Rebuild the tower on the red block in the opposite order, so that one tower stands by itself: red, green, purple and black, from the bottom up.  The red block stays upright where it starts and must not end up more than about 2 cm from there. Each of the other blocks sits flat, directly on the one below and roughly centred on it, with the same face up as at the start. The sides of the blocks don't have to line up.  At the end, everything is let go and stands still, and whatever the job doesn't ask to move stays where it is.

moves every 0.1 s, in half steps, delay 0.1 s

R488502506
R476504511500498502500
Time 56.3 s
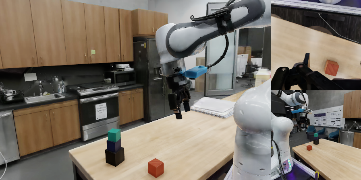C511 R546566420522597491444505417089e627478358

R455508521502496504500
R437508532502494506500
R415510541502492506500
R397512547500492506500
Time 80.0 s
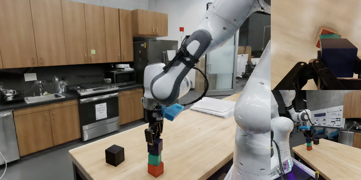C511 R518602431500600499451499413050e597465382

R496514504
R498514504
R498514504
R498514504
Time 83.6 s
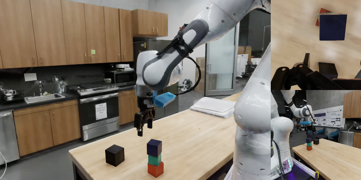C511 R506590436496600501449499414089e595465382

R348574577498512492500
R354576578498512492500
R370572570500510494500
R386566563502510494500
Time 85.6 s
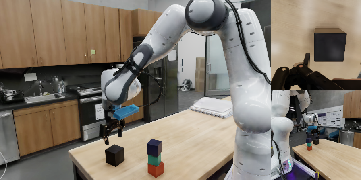C511 R471608453500600500441500419089e558475410

R504498502
hold
hold
hold
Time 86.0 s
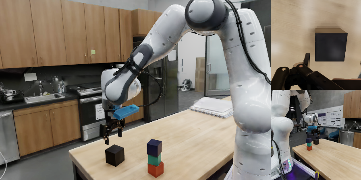C511 R472608454500600500441500419089e558475410

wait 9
R502510500
R504522502
R504540502
R504558504
R498574504
R494584502
R492578502
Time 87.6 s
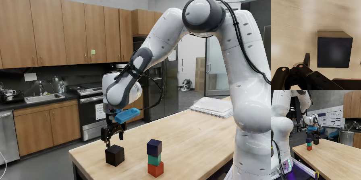C511 R473613454501600500441501419089e556477411

R492570500
R490554500
R490540502
R490526502500502504460
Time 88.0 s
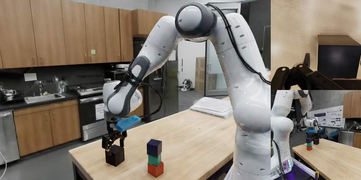C511 R473622454502600500442501419089e552480414

R488518504500502504460
R488514504500502504460
R490512502500502504460
R490512502500502502460
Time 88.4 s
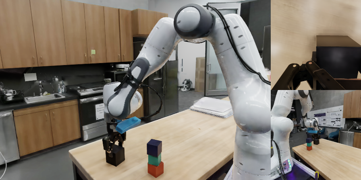C511 R473623454501600500442500419067e551481415

R490512502500502502460
R492512502500502502460
R492512502
R494512502
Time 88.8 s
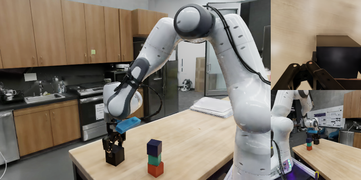C511 R473623454500600500441500419067e551481415

R496512500
R496512500
R498512500
R498512500
R498512498
R498512498
R498512498
R500512498
R500512498
R500512498
R500498498
R500484498
R500460498
R500434498
R510398494
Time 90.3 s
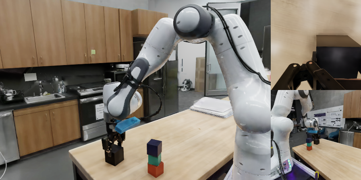C511 R472623455499600501441500419067e552481414

R526368485
R551340468
R575324456
R598318443
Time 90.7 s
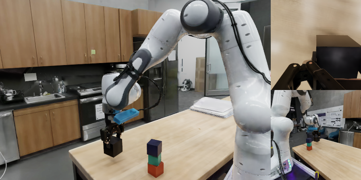C511 R471610455499600502440501420067e558476410

R616320434
R630328428496496498490
R638338424496496500490
R656372415496494500490
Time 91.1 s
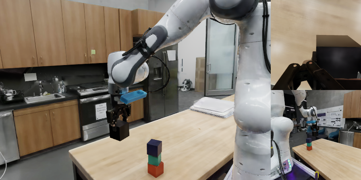C511 R482587450500600502439501421067e575467397

R671402409496494500490
R673444407496494500490
R667474409
R642508422
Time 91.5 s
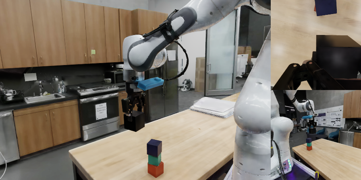C511 R500574440501600501439502420067e595465382

R618532432496496502490
R586542447496496502490
R559544460498496504490
R535530473498494506490
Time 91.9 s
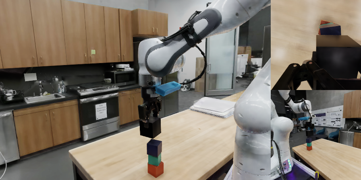C511 R516580433503600501439502421067e607467374

R523518477498494506490
R513502482498494506490
R510494484498494506490
R508490484498496506490
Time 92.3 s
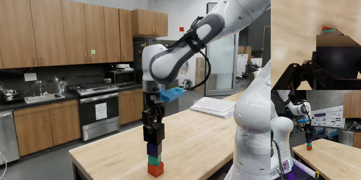C511 R518584432503600501439503421067e608467373

R508488484498496506490
R508488484498496506490
R508488484498496506490
R508490488498496506490
R508490490
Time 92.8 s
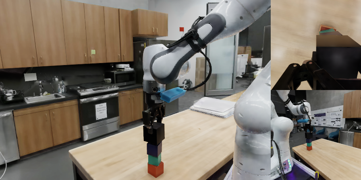C511 R519584431501600500440501420067e609467372

R506494494
R504496498
hold
hold
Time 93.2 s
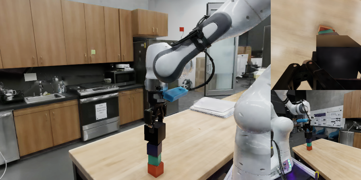C511 R519583430499600501441500419067e612469370

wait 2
R498508500
R494512502
R494512502
R492516502
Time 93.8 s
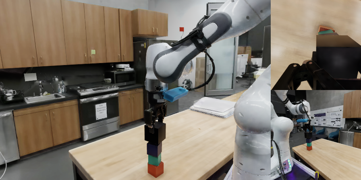C511 R520583430499600500441500419067e612468370

R490516504
R490516504
R488516506
R488518506
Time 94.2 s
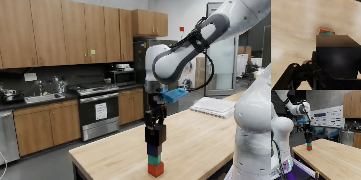C511 R520585429501600499441500419067e610468371

R488518506
R490518506
R490518506
R490518506
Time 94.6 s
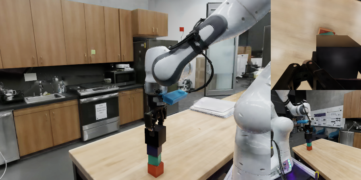C511 R520586429501600499441500419067e609468372

R492520504
R492520504
R500500500500500500490
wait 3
R500500500500500500522
R500500500500500500522
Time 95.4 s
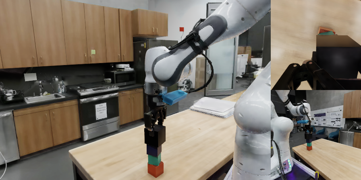C511 R519587430500600499441500419067e609467372

R500500500500500500522
R500500500500500500516
R500500500500500500507
hold
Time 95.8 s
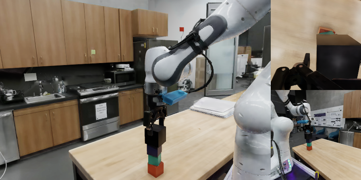C511 R519587430500600499441500419089e609468372

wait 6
R500486500
R500472500
R500444500
R500420500
R502406500
